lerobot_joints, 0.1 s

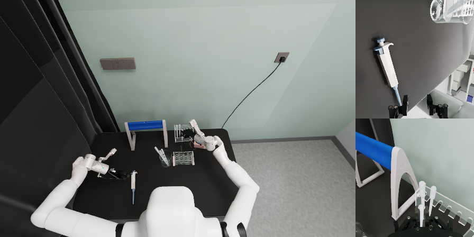R joints 62 37 -63 -73 60 21 14, 662 -73 231, 68 65 -34, 69 -72 0, 6. L joints -110 73 132 -81 -98 68 -45, 358 325 142, -5 -70 -71, -2 -71 71, 35. Camera -87 -31 1228, 66 0 -75, -2 -100 -1
{"right_j1.pos": 62.0, "right_j2.pos": 37.0, "right_j3.pos": -62.6, "right_j4.pos": -73.4, "right_j5.pos": 60.1, "right_j6.pos": 21.2, "right_j7.pos": 13.9, "right_grip.pos": 9, "left_j1.pos": -110.1, "left_j2.pos": 73.3, "left_j3.pos": 131.6, "left_j4.pos": -81.1, "left_j5.pos": -98.3, "left_j6.pos": 68.1, "left_j7.pos": -44.9, "left_grip.pos": 49}

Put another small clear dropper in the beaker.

{"right_j1.pos": 61.4, "right_j2.pos": 40.3, "right_j3.pos": -60.0, "right_j4.pos": -86.5, "right_j5.pos": 64.4, "right_j6.pos": 28.1, "right_j7.pos": 6.0, "right_grip.pos": 8, "left_j1.pos": -110.1, "left_j2.pos": 73.3, "left_j3.pos": 131.6, "left_j4.pos": -81.1, "left_j5.pos": -98.3, "left_j6.pos": 68.1, "left_j7.pos": -44.9, "left_grip.pos": 50}
